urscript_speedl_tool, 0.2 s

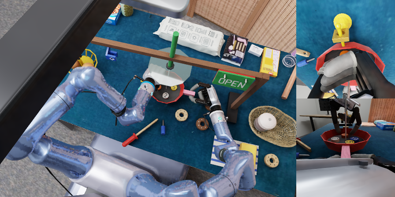R 197 1017 399, -96 16 24, 24 0 97, 17, tips -22 87 131, -28 123 131, -29 83 76, -47 87 73, -63 88 64. L 47 1004 435, 30 94 -19, 40 5 91, 36, tips 32 81 134, 38 136 133, 36 85 76, 53 87 71, 70 91 66. Camera 1083, 0 94 35, 100 0 0

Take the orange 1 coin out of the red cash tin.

speedl(in_tool([0.000, 0.000, 0.000, 0.00, 0.00, 0.00]), a=5) # right
rq_move(255) # right
set_thumb([0.000, 0.000, 0.000]) # right
set_index([0.000, 0.000, 0.000]) # right
set_middle([0.000, 0.000, 0.000]) # right
set_ring([0.000, 0.000, 0.000]) # right
set_little([0.000, 0.000, 0.000]) # right
speedl(in_tool([0.003, 0.004, 0.031, 0.00, 0.00, 0.00]), a=5) # left
rq_move(141) # left
set_thumb([0.000, 0.000, 0.000]) # left
set_index([0.000, 0.000, 0.000]) # left
set_middle([0.000, 0.000, 0.000]) # left
set_ring([0.000, 0.000, 0.000]) # left
set_little([0.000, 0.000, 0.000]) # left
